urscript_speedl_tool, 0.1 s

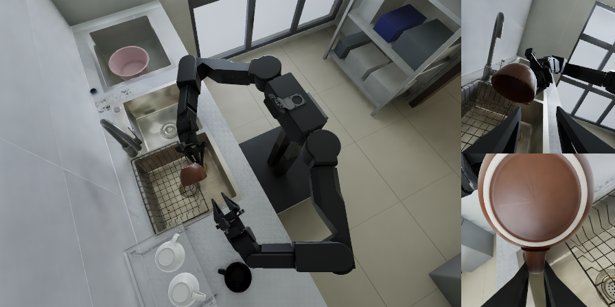R -130 892 323, 31 41 -86, -86 50 -7, 16. L -43 815 165, -52 -8 85, 81 -35 47, 40. Base. Camera 1221, 0 92 39, 100 0 0

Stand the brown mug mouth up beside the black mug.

speedl(in_tool([0.037, -0.042, 0.004, 0.15, 0.11, -0.05]), a=5) # right
rq_move(255) # right
speedl(in_tool([-0.014, 0.022, 0.044, -0.13, 0.09, -0.04]), a=5) # left
rq_move(154) # left
set_base([0.000, 0.000, 0.00])
